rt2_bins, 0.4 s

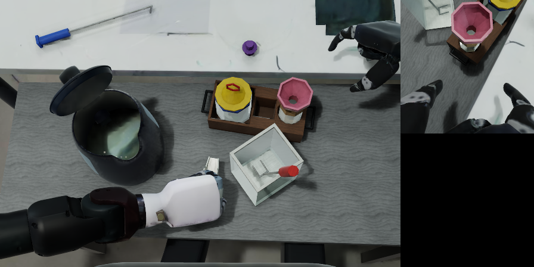R 519 -170 74, -19 40 -90, 89 46 2, 73, tips -1 87 171, -5 175 179, -10 98 117, -31 99 119, -48 100 120. L 325 63 -52, 55 -9 -83, -14 -99 2, 12, tips -7 114 157, -7 155 165, 8 110 110, 33 113 109, 41 115 111. Camera 148 -3 849, 31 9 -95, 5 -100 -8

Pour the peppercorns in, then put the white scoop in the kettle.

0 128 128 128 128 128 128 31 128 128 128 128 128 128 128 128 128 128 128 128 128 128 128 135 125 178 128 127 136 255 128 128 128 128 128 128 128 128 128 128 128 128 128 128 128
